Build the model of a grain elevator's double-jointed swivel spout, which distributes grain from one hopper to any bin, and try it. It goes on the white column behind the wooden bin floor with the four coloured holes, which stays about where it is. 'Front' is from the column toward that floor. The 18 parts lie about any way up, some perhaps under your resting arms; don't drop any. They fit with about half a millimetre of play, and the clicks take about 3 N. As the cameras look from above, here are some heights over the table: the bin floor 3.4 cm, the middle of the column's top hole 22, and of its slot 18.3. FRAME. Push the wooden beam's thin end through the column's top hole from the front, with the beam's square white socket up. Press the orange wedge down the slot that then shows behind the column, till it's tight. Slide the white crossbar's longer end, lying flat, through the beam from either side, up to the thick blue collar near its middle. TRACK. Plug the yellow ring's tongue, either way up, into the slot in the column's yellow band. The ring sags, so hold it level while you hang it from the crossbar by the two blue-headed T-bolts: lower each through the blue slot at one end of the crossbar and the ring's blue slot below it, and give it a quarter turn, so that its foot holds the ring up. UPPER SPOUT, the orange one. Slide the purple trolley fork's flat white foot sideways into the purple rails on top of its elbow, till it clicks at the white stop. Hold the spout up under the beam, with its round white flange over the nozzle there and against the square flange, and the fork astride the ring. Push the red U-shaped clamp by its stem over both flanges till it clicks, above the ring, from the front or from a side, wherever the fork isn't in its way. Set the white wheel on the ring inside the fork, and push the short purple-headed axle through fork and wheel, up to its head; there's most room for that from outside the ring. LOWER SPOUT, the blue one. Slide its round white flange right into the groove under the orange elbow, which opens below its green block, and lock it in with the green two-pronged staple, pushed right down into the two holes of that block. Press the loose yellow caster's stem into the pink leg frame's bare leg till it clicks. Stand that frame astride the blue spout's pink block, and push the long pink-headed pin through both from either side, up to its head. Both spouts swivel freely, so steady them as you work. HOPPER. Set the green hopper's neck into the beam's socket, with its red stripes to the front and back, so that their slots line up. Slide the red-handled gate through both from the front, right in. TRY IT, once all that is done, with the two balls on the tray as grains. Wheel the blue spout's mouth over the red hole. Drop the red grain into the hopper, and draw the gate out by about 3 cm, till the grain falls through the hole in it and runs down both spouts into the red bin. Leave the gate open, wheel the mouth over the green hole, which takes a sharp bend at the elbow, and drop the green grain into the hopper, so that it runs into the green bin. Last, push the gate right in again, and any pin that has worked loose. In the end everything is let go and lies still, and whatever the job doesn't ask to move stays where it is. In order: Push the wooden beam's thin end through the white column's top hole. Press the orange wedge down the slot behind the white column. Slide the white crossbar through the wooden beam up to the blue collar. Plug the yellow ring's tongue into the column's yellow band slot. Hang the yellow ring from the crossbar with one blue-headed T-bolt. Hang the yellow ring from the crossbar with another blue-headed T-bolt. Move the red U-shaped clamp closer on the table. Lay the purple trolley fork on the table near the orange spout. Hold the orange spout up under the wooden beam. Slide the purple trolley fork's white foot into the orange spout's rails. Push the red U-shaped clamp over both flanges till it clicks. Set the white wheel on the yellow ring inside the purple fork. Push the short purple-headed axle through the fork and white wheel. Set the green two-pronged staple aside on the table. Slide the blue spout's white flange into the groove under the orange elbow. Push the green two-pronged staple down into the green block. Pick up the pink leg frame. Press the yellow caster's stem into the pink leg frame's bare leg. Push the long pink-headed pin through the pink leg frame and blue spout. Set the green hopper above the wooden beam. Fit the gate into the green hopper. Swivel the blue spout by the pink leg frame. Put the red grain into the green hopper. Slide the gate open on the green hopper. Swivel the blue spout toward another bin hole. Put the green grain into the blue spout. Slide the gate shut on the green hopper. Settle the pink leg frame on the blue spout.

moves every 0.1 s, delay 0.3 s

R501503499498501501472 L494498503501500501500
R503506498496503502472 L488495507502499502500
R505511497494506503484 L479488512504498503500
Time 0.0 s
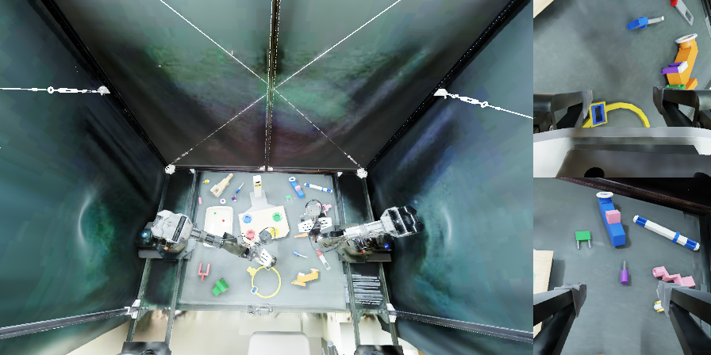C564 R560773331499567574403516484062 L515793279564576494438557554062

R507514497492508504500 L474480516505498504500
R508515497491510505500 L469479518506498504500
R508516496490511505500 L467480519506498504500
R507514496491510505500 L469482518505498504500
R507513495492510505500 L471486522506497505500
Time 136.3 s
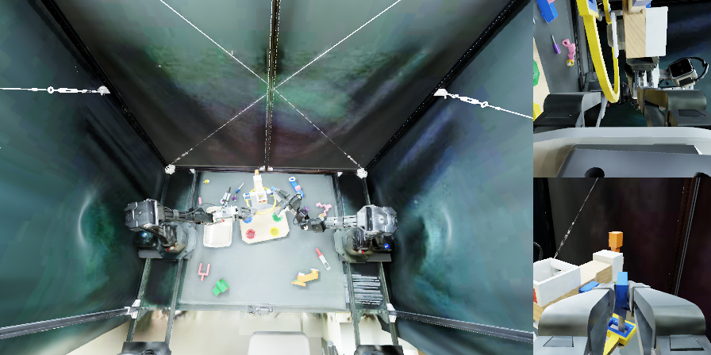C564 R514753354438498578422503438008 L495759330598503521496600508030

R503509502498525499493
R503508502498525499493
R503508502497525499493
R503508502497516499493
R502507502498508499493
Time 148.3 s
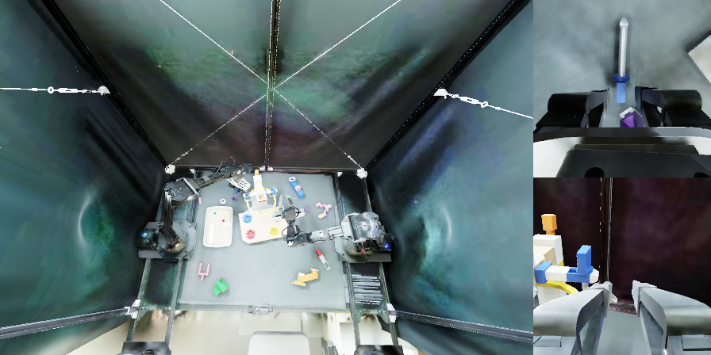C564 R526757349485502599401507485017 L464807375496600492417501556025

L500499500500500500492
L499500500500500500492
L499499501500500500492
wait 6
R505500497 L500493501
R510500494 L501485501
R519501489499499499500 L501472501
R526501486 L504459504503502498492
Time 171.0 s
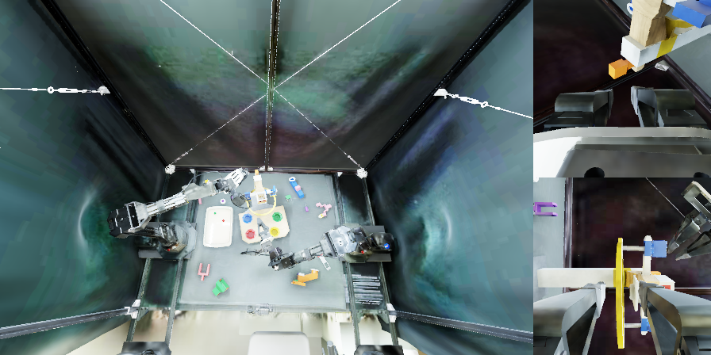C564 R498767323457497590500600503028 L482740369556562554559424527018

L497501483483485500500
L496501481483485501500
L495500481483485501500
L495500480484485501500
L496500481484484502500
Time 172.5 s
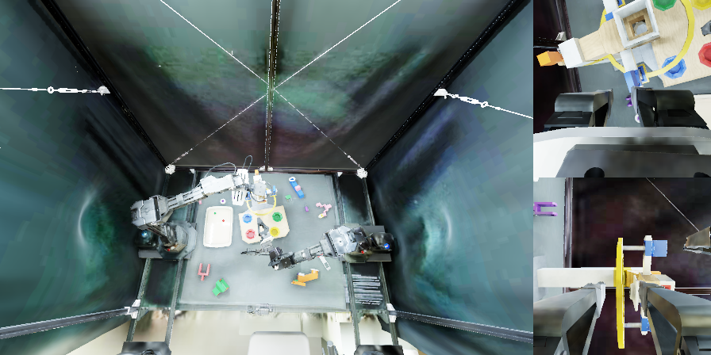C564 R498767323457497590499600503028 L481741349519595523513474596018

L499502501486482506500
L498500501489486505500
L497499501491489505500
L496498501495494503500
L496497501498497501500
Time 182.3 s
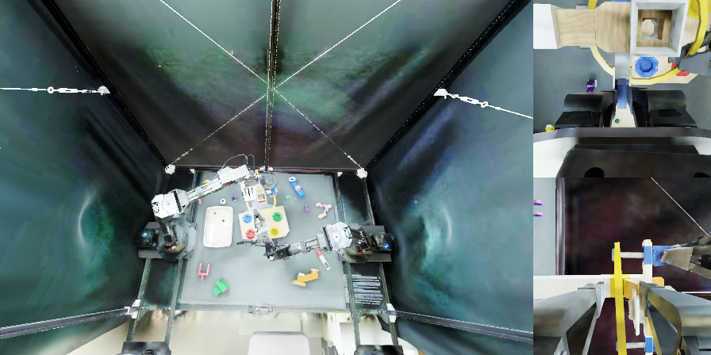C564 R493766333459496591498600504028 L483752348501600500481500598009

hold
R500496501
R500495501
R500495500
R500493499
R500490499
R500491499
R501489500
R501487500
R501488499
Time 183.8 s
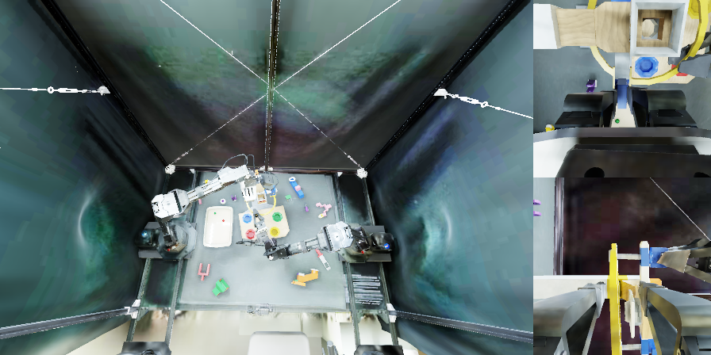C564 R493764334459496591500600504028 L483752348501600500481500598009

R501487500
R501486499
R501486499
R501486500
R501488500
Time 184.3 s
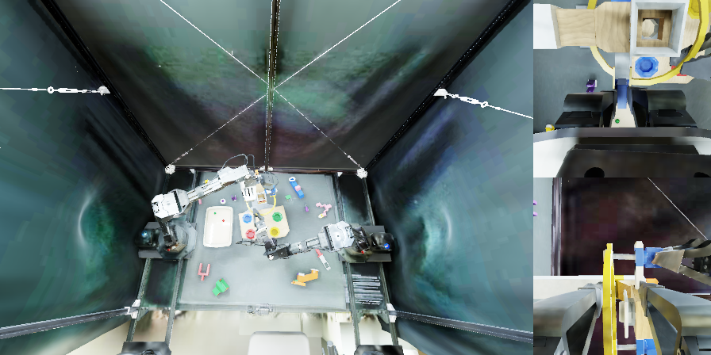C564 R493763333459496591500600504028 L483752348501600500481500598009

R501488499
R501489499
R501490499
R501490499
R502491500
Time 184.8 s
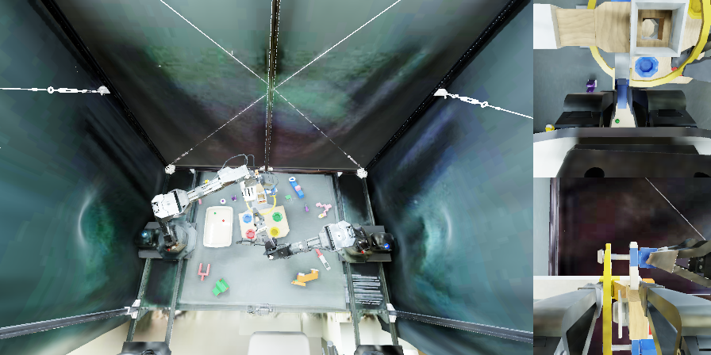C564 R493761333459496591500600504028 L483752348501600500481500598009

R502491500
R501493499
R500497499
R500497499
R500497500
R500497500
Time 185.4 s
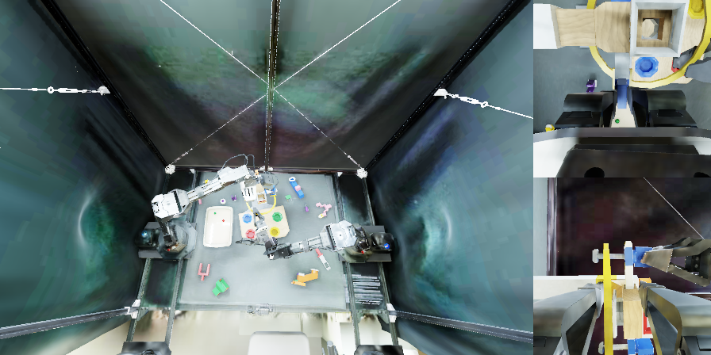C564 R493760334459496591499600504028 L483752348501600500481500598009

R500498500
R500497499
R501498500
R500500500
R500500500
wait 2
L500499500500509500492
L500500500500517500492
L500500500500521500492
L500500500500522500492
L501500500500523500492
L501500500501523500492
L501500500501523500492
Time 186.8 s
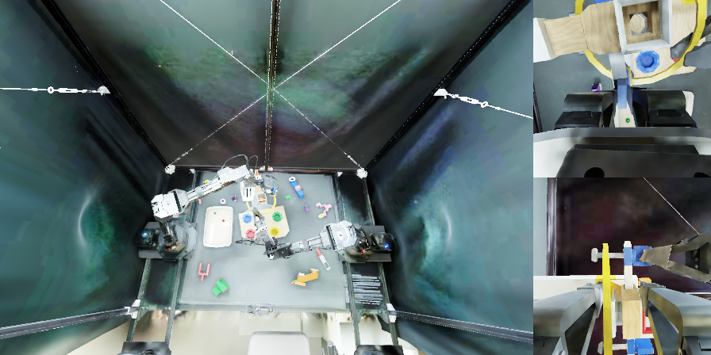C564 R493760334459496591499600503029 L482752348501600499501501600009

L501500500501522499492
L501500500501523500492
L501499500501523500492
L501500501500523500492
L501499501500522500492
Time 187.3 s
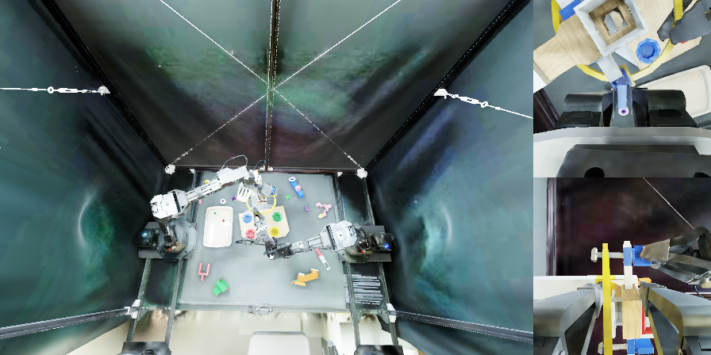C564 R493760334459496591499600503029 L482752348501600499540500591009

L501500500500522500492
L500500500500522500492
L499500501500522499492
L500500500500523499492
L500500500500523500492
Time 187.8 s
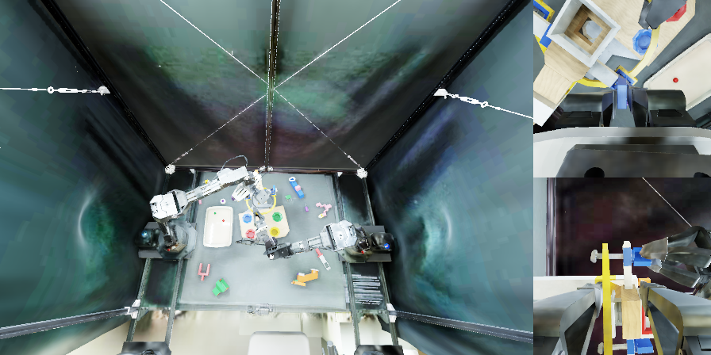C564 R493759334459496591498600504030 L481752349500600499570500571009

L500500501500522500492
L500500500500522500492
L500499501501522500492
L499499501500522500492
L499500501500522500492
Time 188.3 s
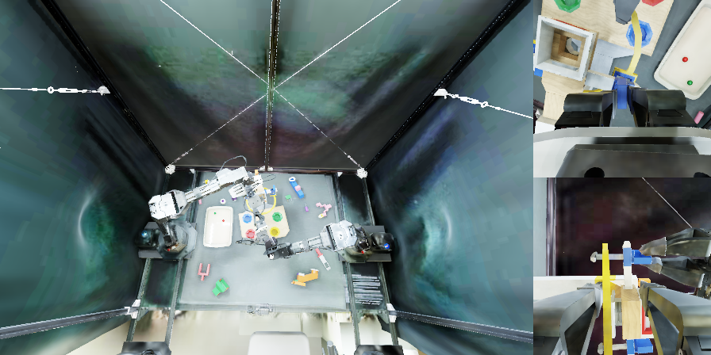C564 R493759334459496591499600504030 L481752349501600499591500541009

L500500501500514500492
L499500501500506500492
hold
hold
hold
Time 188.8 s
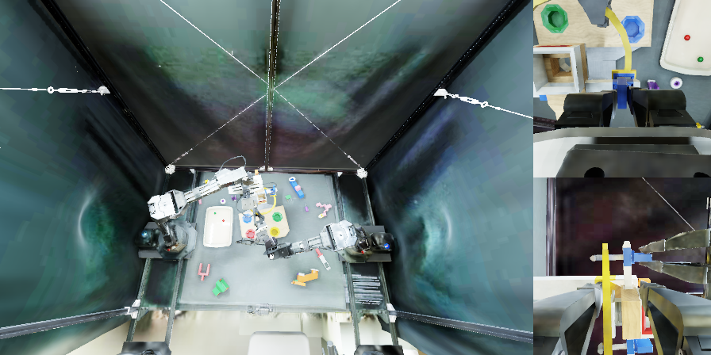C564 R493759334459496591499600504030 L481752350501600499599499516009

hold
hold
hold
L500499500500500500514
L500499500500500500510
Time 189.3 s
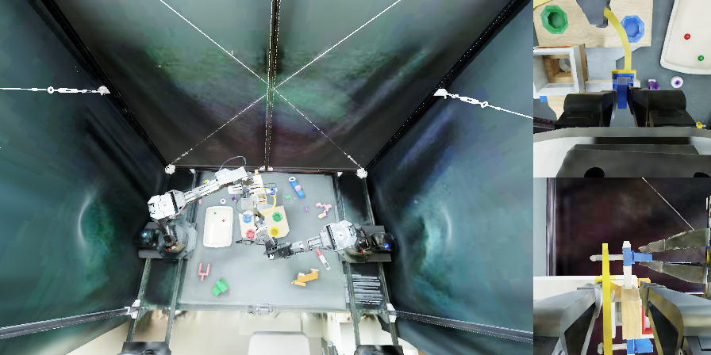C564 R493759334459496591498600504030 L481752350501600499599499515009

L500498501500500500507
L501498501
L501498501
L501498501
L502498501
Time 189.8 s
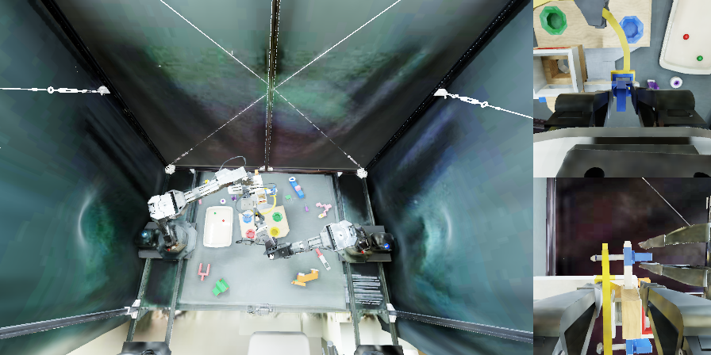C564 R493759334459496591498600504030 L481752349500600499599500515018

L502498501
L501498501
hold
hold
hold
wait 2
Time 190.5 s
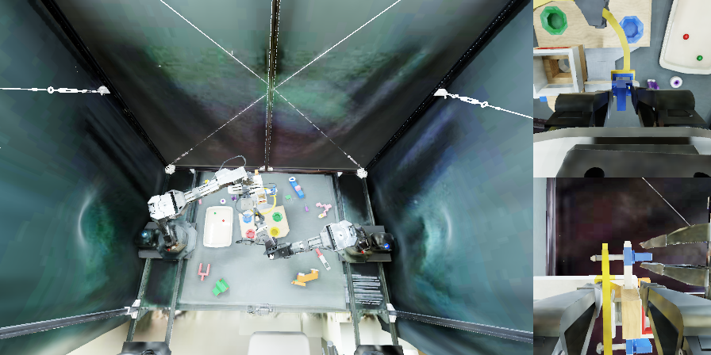C564 R493759334459496591498600504030 L481752349501600499599500515018

R500506500 L500493500500500500540
R500511500 L500487500500500500540
R503517491 L499486491500501500530
R507521484 L498488482500502500512
R509519472 L495497470500503499500
R509516462500499497500 L492503461500504499500
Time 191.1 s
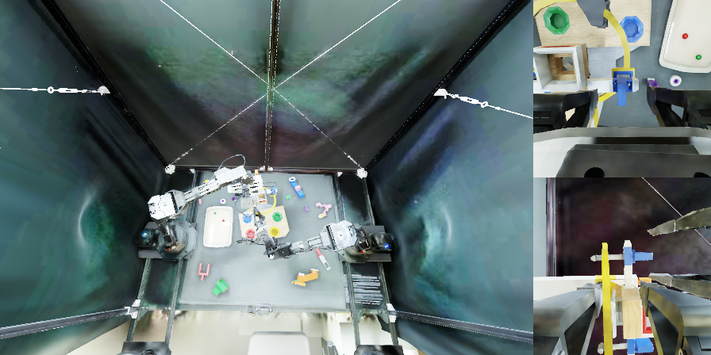C564 R493760334459496591496600503030 L481748349501600499599500515058

R506515461499498496500 L491507465499504499500
R506511461499497496500 L488511466499503499500
R507507465499499496500 L485514466500503499500
R507504466499499496500 L484516464500503500500
R505502470499499497500 L482518463499504500500
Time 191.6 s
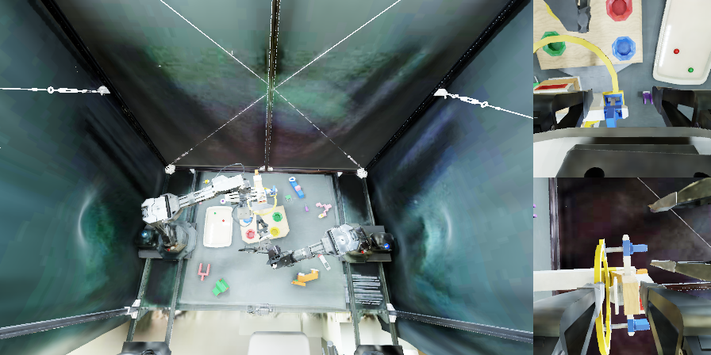C564 R497760323459495591495600504030 L479749338501600498599499510061

R503501474 L479519465499504500500
R501501478 L479519467499503499500
R500503486 L477520469500503500500
R499505491 L475522469500503500500
R498505494 L474522471499503500500
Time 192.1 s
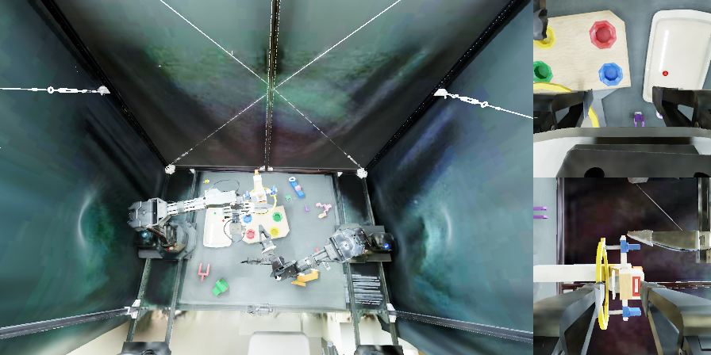C564 R500759312459495591498600504030 L472756324501600497600499506061

R498506495 L473523473499503500500
R498506495 L471524475499503501500
R498506495 L471525476500503501500
R498506496 L470526477500503501500
R498506497 L468527479499503501500
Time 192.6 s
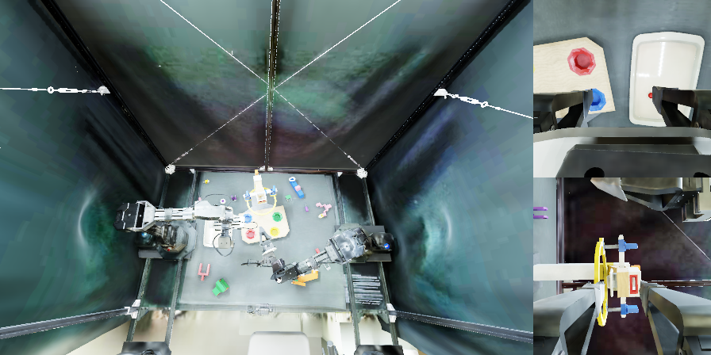C564 R500758310459496591498600504030 L462765312502600496600498502061

R498506498 L468527481499503501500
R499505499 L467528483499503502500
R500504499 L466529484500503502500
R500503500 L466529485500503502500
L467528488500503501500
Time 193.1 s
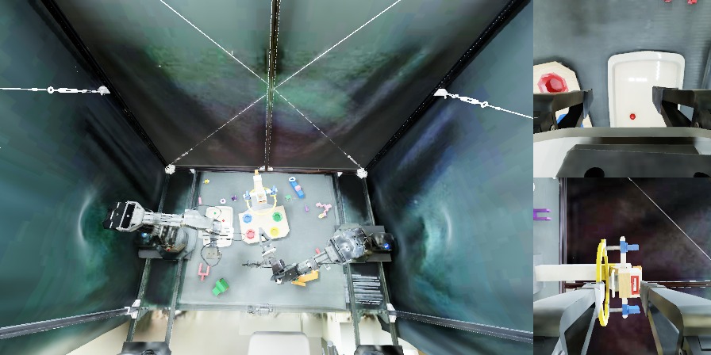C564 R500759309459497591498600503030 L450774303502600495600498498061

L470526492
L473524494500502502500
L477520495
L480517495
L483515497
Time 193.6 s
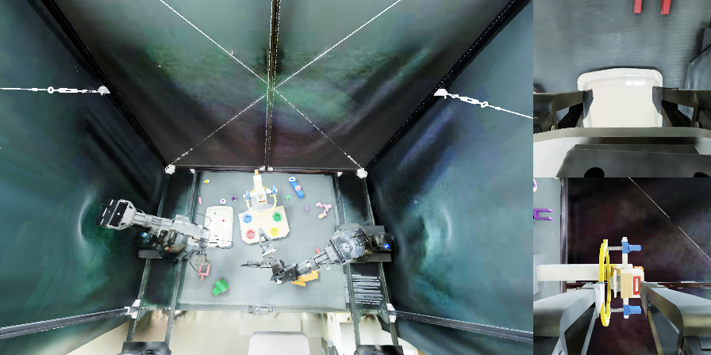C564 R500759309459497591499600503030 L437784298502600495600497494061

L486514497
L488512498500501502500
L488511498
L489510499
L490510499
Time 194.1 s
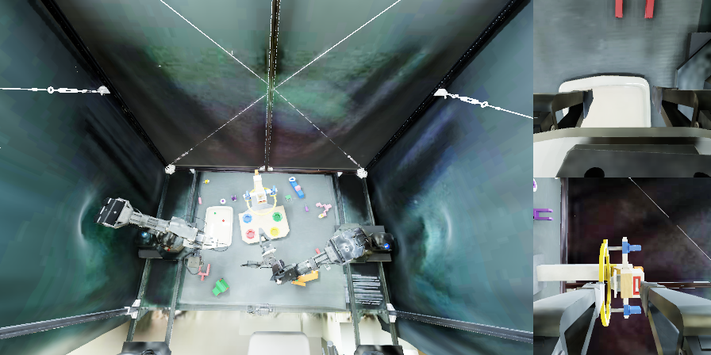C564 R500759309459497591499600503030 L431789296502600494600497493061

L489510499
L490510499500501503500
L491509499500501503500
L493507500500500503500
L494506500
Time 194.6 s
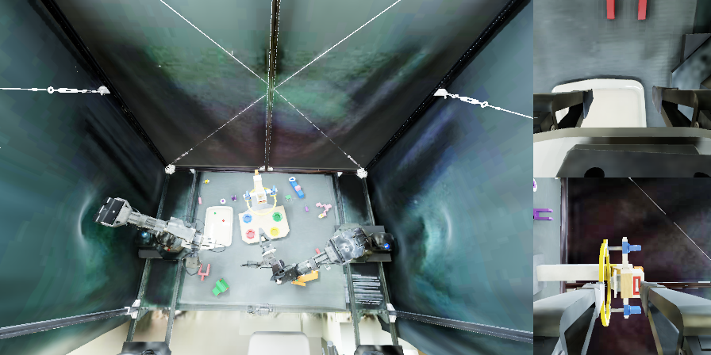C564 R500759309459497591499600503030 L429791296503600494600497492061

L494506500
L494506500
L496505500
L497504500
L499502500
